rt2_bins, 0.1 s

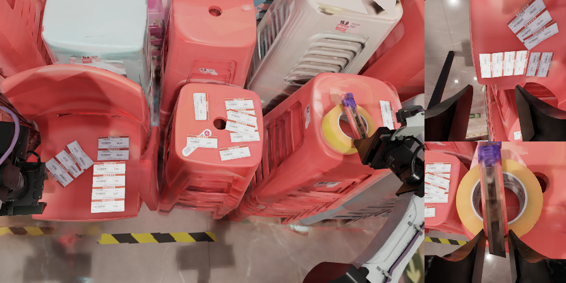R 390 -538 312, 85 7 -52, 7 -100 -2, 29. L 312 228 211, 11 17 -98, 99 1 11, 54. Camera 141 -26 975, 35 -18 -92, -7 -98 17

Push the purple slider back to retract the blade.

0 129 128 128 127 127 129 255 128 128 128 128 128 128 97
